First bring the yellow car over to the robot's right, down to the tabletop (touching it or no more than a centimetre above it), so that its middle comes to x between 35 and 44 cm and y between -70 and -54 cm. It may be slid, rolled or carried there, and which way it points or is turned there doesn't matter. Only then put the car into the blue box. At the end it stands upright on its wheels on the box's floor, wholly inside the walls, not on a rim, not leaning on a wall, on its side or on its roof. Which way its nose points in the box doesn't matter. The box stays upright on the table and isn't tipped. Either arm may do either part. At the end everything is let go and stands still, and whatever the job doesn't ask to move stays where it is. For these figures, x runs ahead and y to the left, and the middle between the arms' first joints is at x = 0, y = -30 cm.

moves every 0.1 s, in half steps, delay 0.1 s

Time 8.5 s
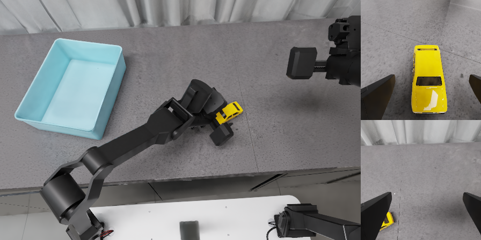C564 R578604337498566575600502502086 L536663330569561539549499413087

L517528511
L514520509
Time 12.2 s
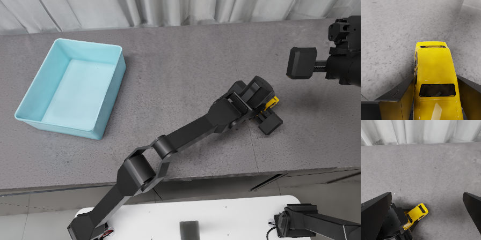C564 R578604337498566575600502502086 L568665340563563545558500419040

L411438515502478498490
L386444523500472498490
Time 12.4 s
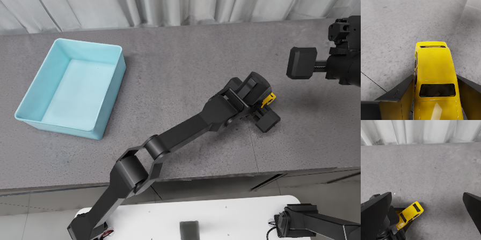C564 R578604337498566575600502502086 L559659341560562550564500423040

L378448523500470498490
L374454525502468500490
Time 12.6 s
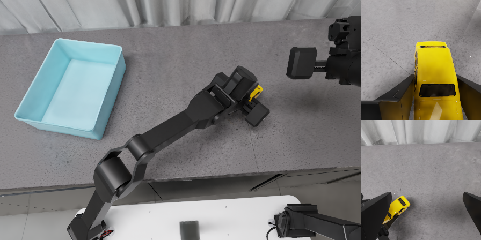C564 R578604337498566575600502502086 L547654344555562556572500430040

L374454525502468500490
L372456525500468500490
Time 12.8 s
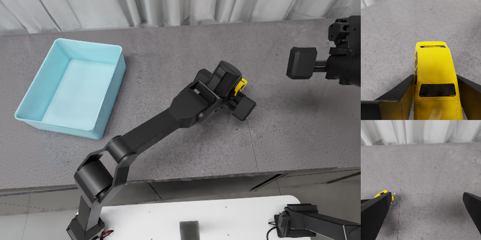C564 R578604337498566575600502502086 L535649347548562562579501439040

L370460525500468498490
L370464525502468498490
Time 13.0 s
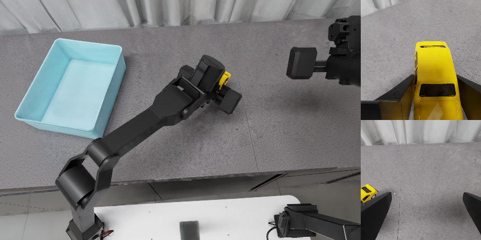C564 R578604337498566575600502502086 L522645349541562567585501448040

L368468526502468500490
L368470524502468500490
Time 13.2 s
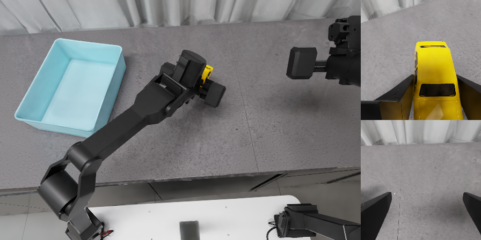C564 R578604337498566575600502502086 L509642352533562572590501457040

L368472524500468500490
L368476524500468500490
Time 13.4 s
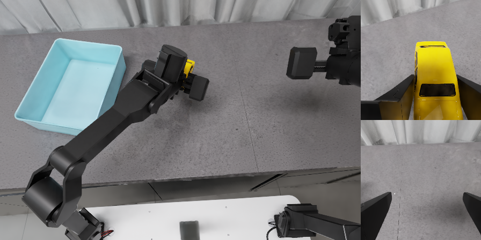C564 R578604337498566575600502502086 L495639354525562575595501468040

L368480524500468500490
L366482522502468500490
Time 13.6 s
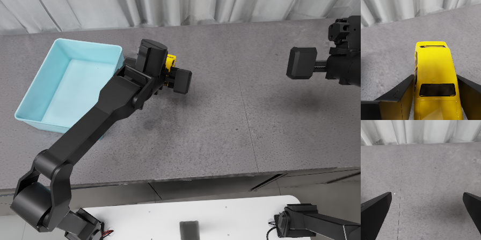C564 R578604337498566575600502502086 L482638357516562577598501479040

L366484524502466500490
L366488524500466500490
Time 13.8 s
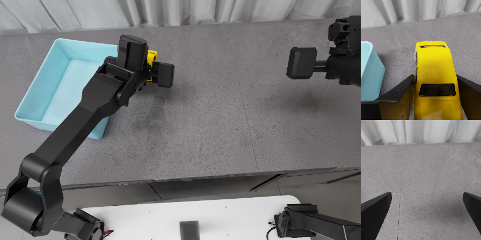C564 R578604337498566575600502502086 L468636360507561579599502490040

L366488524500468500490
L366490524502468500490
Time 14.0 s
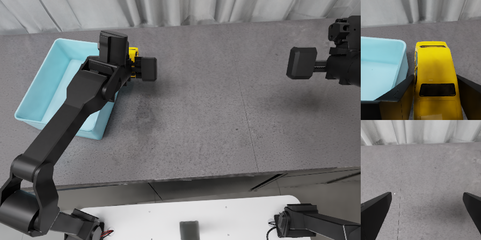C564 R578604337498566575600502502086 L455636362498562578600502502040

L366490524502468500490
L368492522502466498490
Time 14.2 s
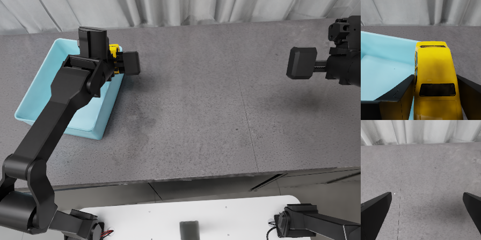C564 R578604337498566575600502502086 L441635365489562578599501513040

L368492524502466500490
L376496523502470500490
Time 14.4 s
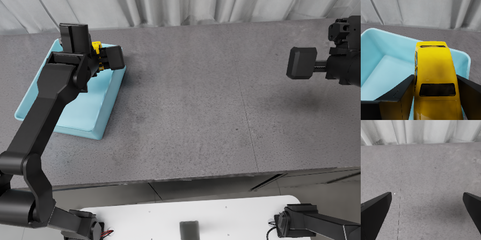C564 R578604337498566575600502502086 L428635367480562576597501525040

L387496519502472500490
L417496513500480500490
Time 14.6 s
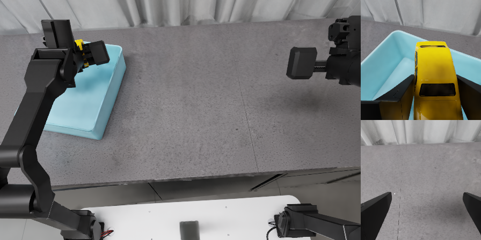C564 R578604337498566575600502502086 L416635369472561574594501534040

L441498511500486500490
L472496506502494500490
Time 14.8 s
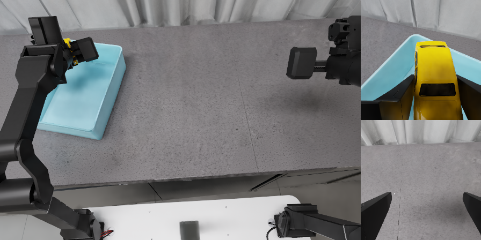C564 R578604337498566575600502502086 L410635370469562572592502539040

L490496503
L500494500
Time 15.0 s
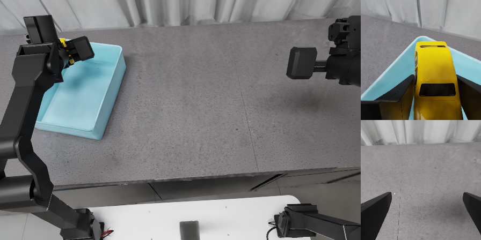C564 R578604337498566575600502502086 L409635371468561572592501540040

hold
hold
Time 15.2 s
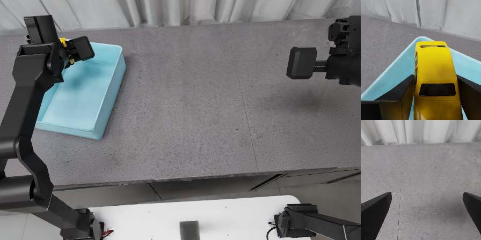C564 R578604337498566575600502502086 L409635371468561572592501540040

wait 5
L500522500
L500542500500498500490
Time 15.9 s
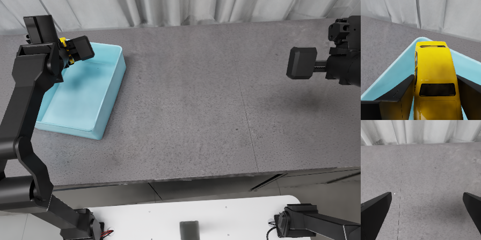C564 R578604337498566575600502502086 L409636370468561573592501540040

L500576500
L498594498
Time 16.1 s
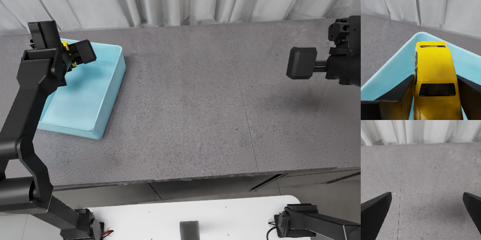C564 R578604337498566575600502502086 L409642370467561572591501540040

L498600498
L498594498
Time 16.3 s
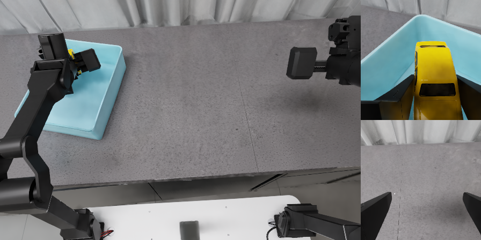C564 R578604337498566575600502502086 L409653370467561572591501540040

L500578498500498500490
L500562500
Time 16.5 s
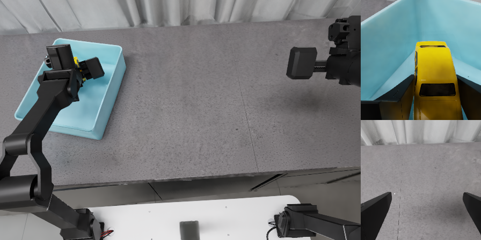C564 R578604337498566575600502502086 L409661370467561572591501541040

L500542500
L500530500
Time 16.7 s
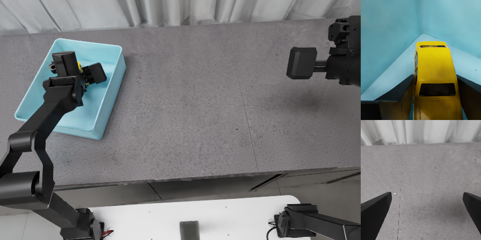C564 R578604337498566575600502502086 L409665370467561572591501541040

L500516498
L500506498
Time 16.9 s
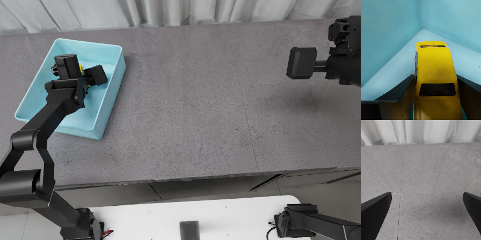C564 R578604337498566575600502502086 L409666370466560572591501541040

L500506498
L500506498
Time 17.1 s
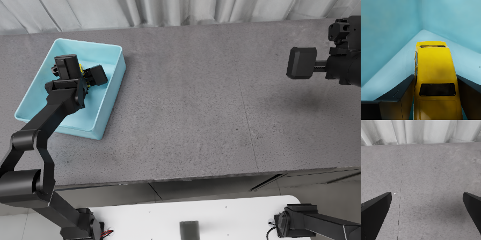C564 R578604337498566575600502502086 L409666370467560573591501541040

L500504498
L500506498
L500504498
L500504498
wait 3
L500500500498500500540
L500500500498500500540
L498498500500500500540
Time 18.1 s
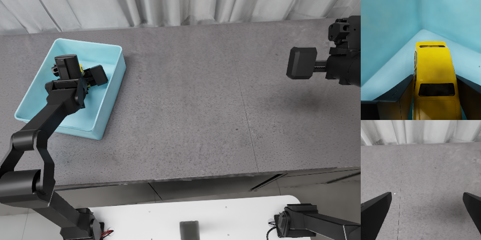C564 R578604337498566575600502502086 L409668369467562571591502541063

L500492502502500500523
L500480502
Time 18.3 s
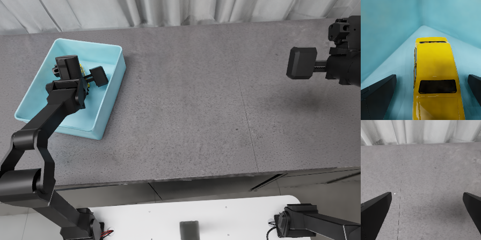C564 R578604337498566575600502502086 L409667370467561572591501541084

L502466502
L502440498
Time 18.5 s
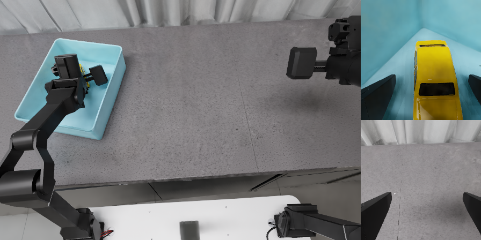C564 R578604337498566575600502502086 L409665370467561572591501541085

L502420494
L509402480
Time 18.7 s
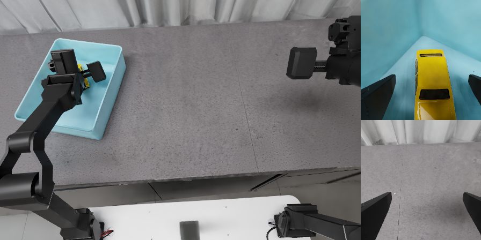C564 R578604337498566575600502502086 L409657369467561572591501541085

L514392471
L518404465
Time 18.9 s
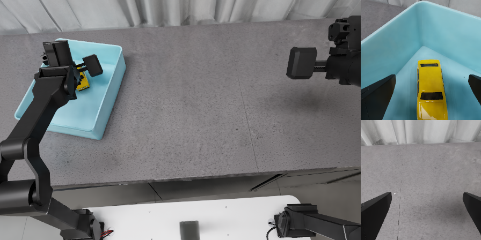C564 R578604337498566575600502502086 L410647367467561572591501541085

L516418463
L514444469
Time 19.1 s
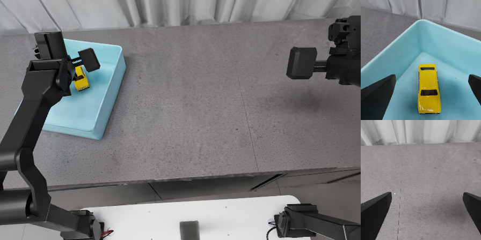C564 R578604337498566575600502502086 L412638363467561572591501541085

L509458477
L505478488
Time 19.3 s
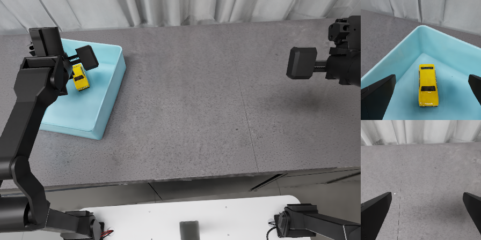C564 R578604337498566575600502502086 L413634361467561572591501541085

L502492496
hold
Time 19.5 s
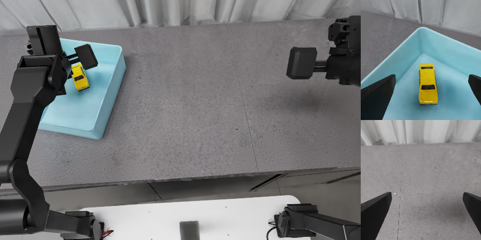C564 R578604337498566575600502502086 L413633360467561572591501541085

hold
hold
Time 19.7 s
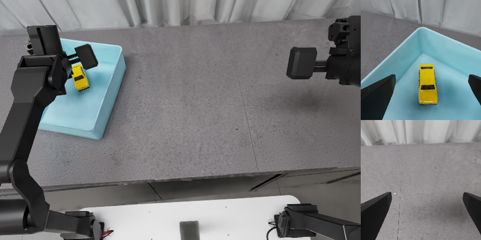C564 R578604337498566575600502502086 L413633360467561572591501541085

hold
hold
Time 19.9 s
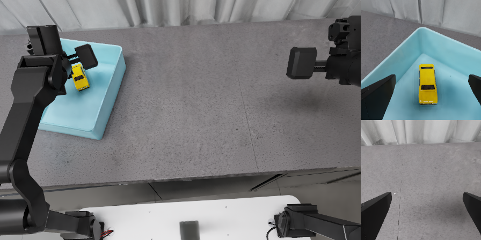C564 R578604337498566575600502502086 L413633360467561572591501541085

hold
hold
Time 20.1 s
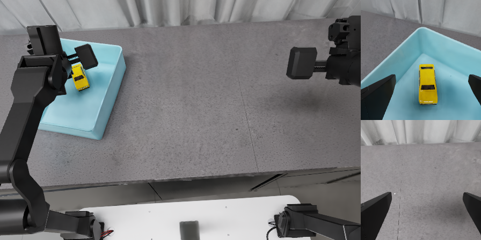C564 R578604337498566575600502502086 L413633360467561572591501541085

hold
hold
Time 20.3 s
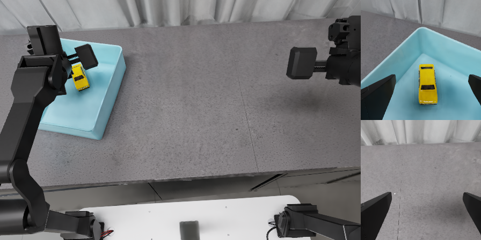C564 R578604337498566575600502502086 L413633360467561572591501541085

hold
hold
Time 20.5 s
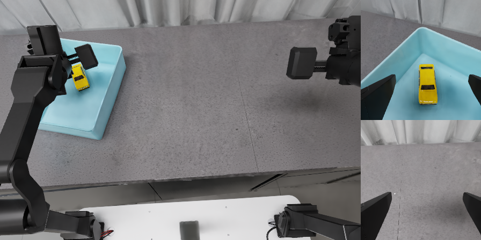C564 R578604337498566575600502502086 L413633360467561572591501541085

hold
hold
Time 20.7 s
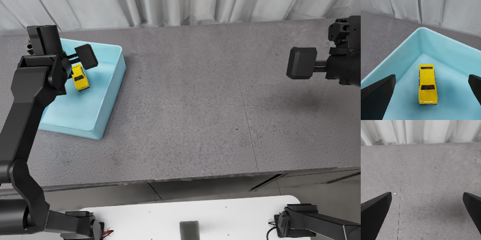C564 R578604337498566575600502502086 L413633360467561572591501541085

done
